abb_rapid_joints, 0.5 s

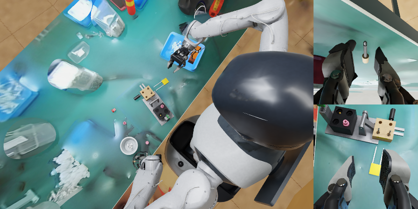R joints 29 -35 -56 -93 -36 -44 -21, 396 -167 241, 1 82 -58, 100 -1 0, 35. L joints 29 -21 30 -116 113 -38 -44, 210 376 18, 28 24 -93, -65 76 0, 24. Camera 215 203 1179, 12 -16 -98, -77 -63 1
T_ROB_R: MoveAbsJ [29.0,-35.1,-55.6,-92.8,-35.6,-43.5,-21.0], vmax, fine, tool0;
T_ROB_R: g_MoveTo 35.4;
T_ROB_L: MoveAbsJ [29.4,-20.7,30.2,-116.0,113.3,-38.3,-44.1], vmax, fine, tool0;
T_ROB_L: g_MoveTo 23.9;

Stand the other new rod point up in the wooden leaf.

T_ROB_R: g_MoveTo 35.1;
T_ROB_L: MoveAbsJ [30.0,-21.8,30.5,-114.8,113.8,-37.6,-44.0], vmax, fine, tool0;
T_ROB_L: g_MoveTo 0.0;
